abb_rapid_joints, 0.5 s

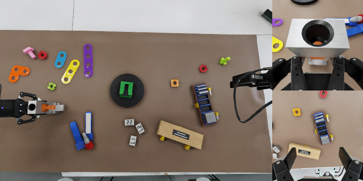R joints 5 -2 0 -96 0 94 10, 544 -358 333, 0 1 -100, -8 -100 -1, 88. L joints -28 5 48 -129 -47 105 134, 478 438 101, 4 -70 -71, -100 -6 0, 57. Camera 459 9 765, 16 -2 -99, 0 -100 2
T_ROB_R: MoveAbsJ [4.5,-2.3,-0.4,-95.9,0.0,93.7,10.1], vmax, fine, tool0;
T_ROB_R: g_MoveTo 87.6;
T_ROB_L: MoveAbsJ [-28.3,5.2,47.9,-128.5,-46.7,105.1,133.8], vmax, fine, tool0;
T_ROB_L: g_MoveTo 57.3;

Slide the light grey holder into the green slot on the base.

T_ROB_L: MoveAbsJ [-31.8,-2.3,45.7,-130.0,-43.4,107.5,125.8], vmax, fine, tool0;
T_ROB_L: g_MoveTo 17.2;
